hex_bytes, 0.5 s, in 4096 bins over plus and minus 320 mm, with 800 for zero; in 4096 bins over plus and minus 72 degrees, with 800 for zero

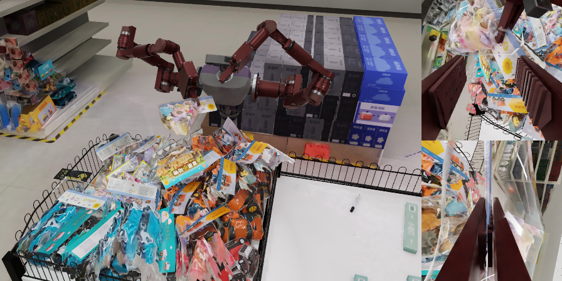R -59 746 1365, 34 49 -80, 19 -87 -45, 0. L 49 655 1410, -67 59 -45, 2 62 79, 38. Camera 1377, 0 56 83, 100 0 0

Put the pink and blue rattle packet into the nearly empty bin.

8028027FF800800800FFF7AF939954A296FE81398C
